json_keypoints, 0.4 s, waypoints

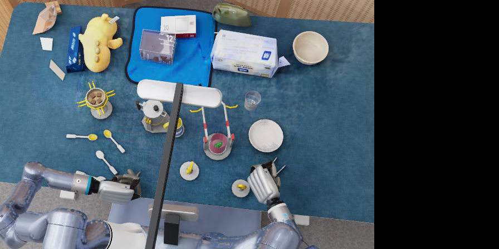R 276 -276 61, 43 -30 -85, 63 77 4, 43, tips -18 95 123, -32 133 138, -27 82 75, -44 82 67, -61 88 57. L 214 164 18, 31 -15 -94, -45 -89 -1, 30, tips 32 93 115, 58 125 134, 54 83 87, 90 89 99, 80 91 59. Camera -82 -48 1505, 32 3 -95, 11 -99 0
{"right": {"points": [224.9, -240.6, 163.3, 256.1, -300.8, 59.4, 295.9, -252.1, 62.2], "thumb": [-17.6, 94.9, 123.3], "index": [-31.8, 133.2, 138.3], "middle": [-27.0, 81.7, 74.6], "ring": [-44.1, 82.4, 67.5], "little": [-60.5, 87.9, 56.7]}, "left": {"points": [176.5, 182.0, 130.5, 202.9, 141.4, 17.9, 225.5, 186.5, 18.2], "thumb": [32.4, 93.0, 114.9], "index": [58.5, 124.9, 134.2], "middle": [54.2, 82.8, 86.7], "ring": [90.1, 89.1, 99.4], "little": [80.3, 90.8, 58.9]}}

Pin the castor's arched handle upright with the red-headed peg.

{"right": {"points": [224.8, -240.5, 163.0, 254.2, -303.0, 59.0, 297.6, -249.8, 62.1], "thumb": [-17.5, 95.1, 123.0], "index": [-31.8, 132.8, 138.3]}, "left": {"points": [178.2, 180.5, 122.8, 208.1, 147.2, 10.1, 223.3, 177.4, 10.3], "thumb": [29.6, 96.0, 109.8], "index": [58.4, 118.7, 132.4]}}
